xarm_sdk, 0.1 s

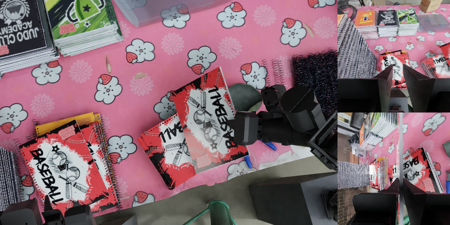R 235 -81 191, 37 68 -63, -1 -67 -74, 3. L 165 306 316, 69 -1 -72, -2 -100 0, 17. Camera 134 84 1066, 18 -4 -98, -24 -97 0
right.set_servo_cartesian([234.6, -81.1, 190.6, -130.3, -14.3, -17.0])
right.set_gripper_position(27)
left.set_servo_cartesian([165.5, 305.9, 315.6, -179.6, -43.7, -1.5])
left.set_gripper_position(173)

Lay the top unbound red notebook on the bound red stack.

right.set_servo_cartesian([233.8, -50.8, 193.5, -129.1, -13.9, -16.2])
right.set_gripper_position(0)
left.set_servo_cartesian([165.5, 305.9, 315.6, -179.6, -43.8, -1.6])
left.set_gripper_position(177)
